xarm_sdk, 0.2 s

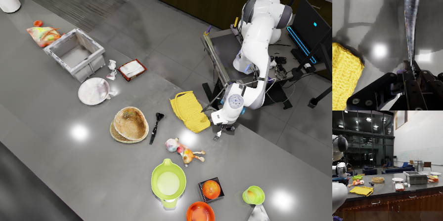R 376 473 48, -4 0 -100, -64 77 3, 7. Camera 809 853 1235, -11 -44 -89, -96 26 -2
arm.set_servo_cartesian([375.6, 473.2, 48.1, 178.4, -1.9, -140.0])
arm.set_gripper_position(68)

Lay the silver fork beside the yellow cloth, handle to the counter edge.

arm.set_servo_cartesian([384.3, 477.8, 30.1, 179.9, -0.1, -140.9])
arm.set_gripper_position(0)
